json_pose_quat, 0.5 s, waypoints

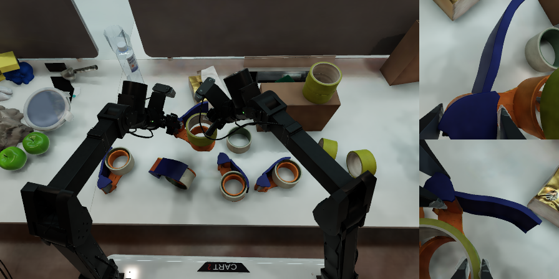R 436 31 198, 36 58 -73, 84 -55 -2, 10. L 443 142 152, 41 -49 -77, -48 -83 27, 40. Camera -2 5 852, 48 3 -88, 2 -100 -3
{"right": {"position": [0.436, 0.031, 0.198], "rotation": [0.184, -0.820, -0.439, -0.316], "gripper": 0.010}, "left": {"position": [0.443, 0.142, 0.152], "rotation": [0.206, 0.919, -0.201, 0.268], "gripper": 0.040}}

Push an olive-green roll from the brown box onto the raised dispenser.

{"right": {"position": [0.440, 0.035, 0.192], "rotation": [0.186, -0.819, -0.439, -0.319], "gripper": 0.000}, "left": {"gripper": 0.000}}
